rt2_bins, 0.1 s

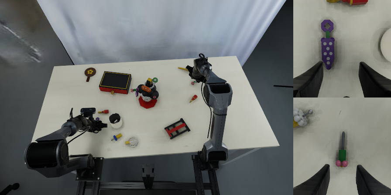R 497 -339 67, 26 -15 -95, -76 -64 -11, 33. L 211 277 52, 33 -10 -94, -7 -99 8, 44. Camera -161 4 934, 53 -2 -85, -5 -100 -1

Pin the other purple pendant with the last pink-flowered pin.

0 128 128 128 128 128 128 173 127 129 128 130 124 128 141
